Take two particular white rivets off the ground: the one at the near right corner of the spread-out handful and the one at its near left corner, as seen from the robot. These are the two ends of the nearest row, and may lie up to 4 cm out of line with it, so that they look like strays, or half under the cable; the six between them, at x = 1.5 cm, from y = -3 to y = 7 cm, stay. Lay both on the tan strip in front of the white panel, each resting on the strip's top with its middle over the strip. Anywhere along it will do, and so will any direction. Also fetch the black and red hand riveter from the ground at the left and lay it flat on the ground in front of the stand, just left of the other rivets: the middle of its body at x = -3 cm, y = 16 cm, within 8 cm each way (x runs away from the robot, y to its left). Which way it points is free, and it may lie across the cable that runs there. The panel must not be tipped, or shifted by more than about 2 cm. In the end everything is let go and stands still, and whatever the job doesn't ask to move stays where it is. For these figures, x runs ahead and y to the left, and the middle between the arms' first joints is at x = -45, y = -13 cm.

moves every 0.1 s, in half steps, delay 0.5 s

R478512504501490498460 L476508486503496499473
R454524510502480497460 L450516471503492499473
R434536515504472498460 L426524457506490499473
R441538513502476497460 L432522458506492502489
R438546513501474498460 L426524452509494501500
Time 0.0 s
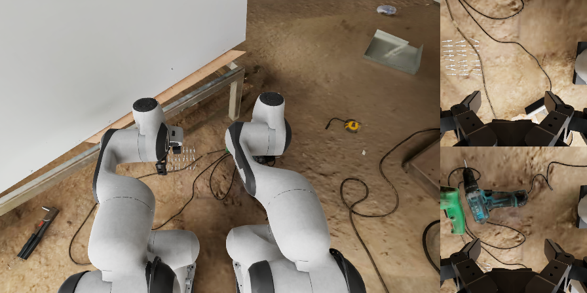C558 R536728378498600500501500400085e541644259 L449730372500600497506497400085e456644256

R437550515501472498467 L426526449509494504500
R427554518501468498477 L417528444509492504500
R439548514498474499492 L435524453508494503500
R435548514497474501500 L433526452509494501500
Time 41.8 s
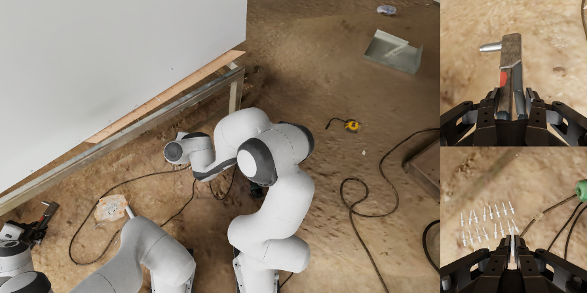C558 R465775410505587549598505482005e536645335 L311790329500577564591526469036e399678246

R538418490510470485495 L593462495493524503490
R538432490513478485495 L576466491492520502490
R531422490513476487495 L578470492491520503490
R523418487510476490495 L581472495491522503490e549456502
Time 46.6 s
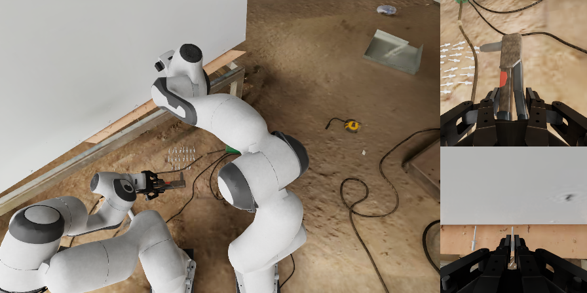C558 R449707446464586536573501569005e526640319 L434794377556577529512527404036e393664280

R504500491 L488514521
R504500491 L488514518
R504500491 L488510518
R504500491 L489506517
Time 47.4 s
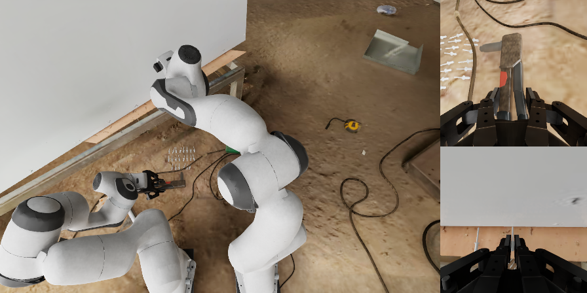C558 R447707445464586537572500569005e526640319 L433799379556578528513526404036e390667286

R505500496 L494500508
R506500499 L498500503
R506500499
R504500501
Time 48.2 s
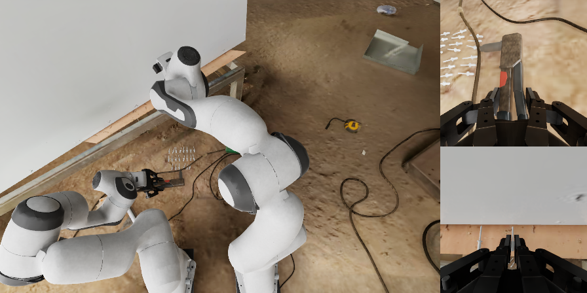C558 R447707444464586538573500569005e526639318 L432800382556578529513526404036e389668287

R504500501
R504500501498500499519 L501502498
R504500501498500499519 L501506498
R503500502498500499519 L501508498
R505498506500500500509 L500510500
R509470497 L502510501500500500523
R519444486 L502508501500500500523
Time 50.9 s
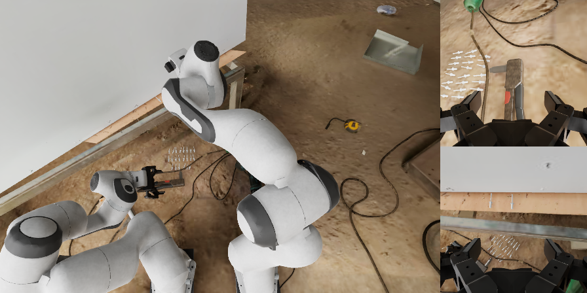C558 R463691428466587537572499569084e537635298 L436787379556576533515530406085e395663273

R499504502 L504510466489502505500e520480499
R499504502 L503510468491502503500
R501504503 L504510469491502503500
R499504502 L502510472491504503500
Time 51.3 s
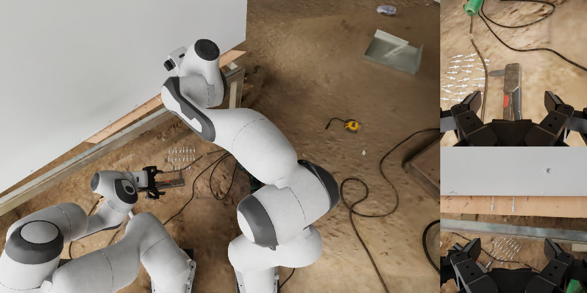C558 R462690428465586537572500569084e537635298 L438784377556576533515530406085e397662271

R499504502 L500508478493502503500
R499504502 L498504489
hold
hold
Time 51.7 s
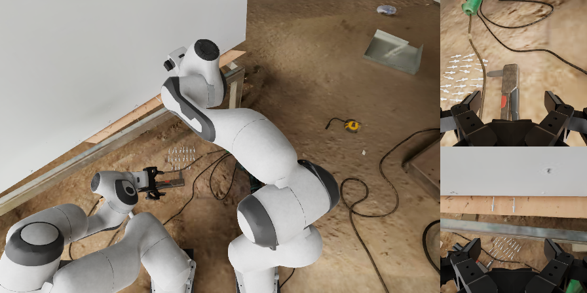C558 R462690428465586537572500569084e537635298 L438785376556576532515529405085e398662270

L502498504
L502498504
L502498504
L502498504
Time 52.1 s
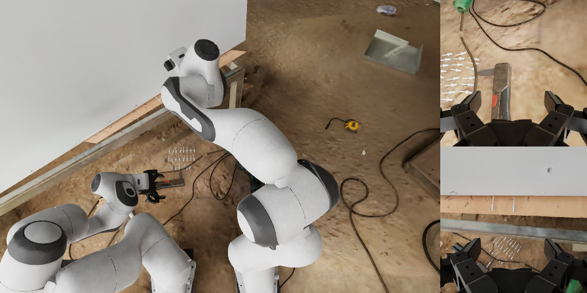C558 R462690428465586536572500569084e537635298 L438786372555578529514526404085e400660270

L502498504
L502498504
L502498504
L502498504
L502498504
L502498504
L502498504
L502498504
L502498504
L501498503
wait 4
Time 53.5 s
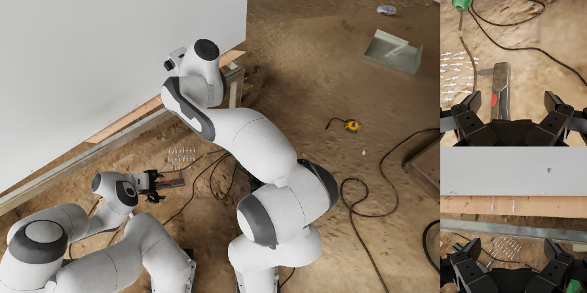C558 R462690428465586536572500569084e536635298 L438786372555578529514526404085e400659270

hold
hold
hold
hold
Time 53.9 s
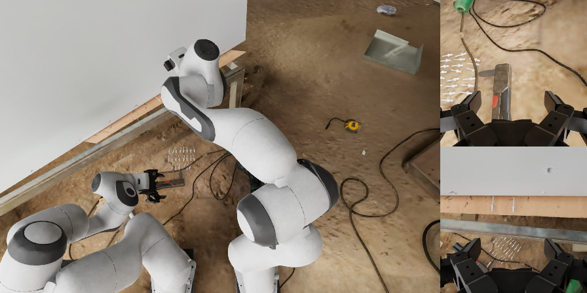C558 R462690428465586536572500569084e536635298 L439785373555578529514526404085e400660270

hold
hold
hold
hold
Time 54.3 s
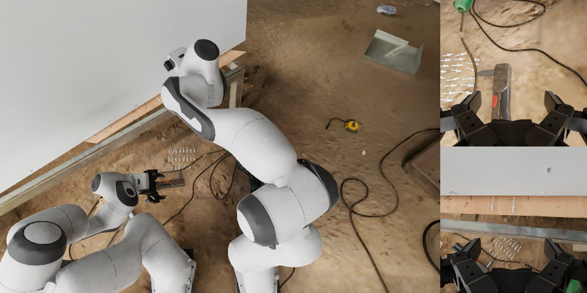C558 R462691428465586536572500569084e536635298 L439785373555578529514526404085e400660270

hold
hold
hold
hold
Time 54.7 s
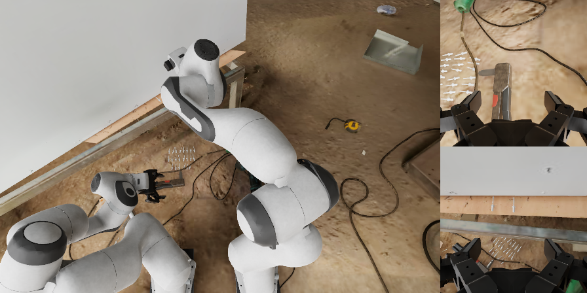C558 R462690428465586536572500569084e536635298 L438785373555578529514526404085e400660270

done
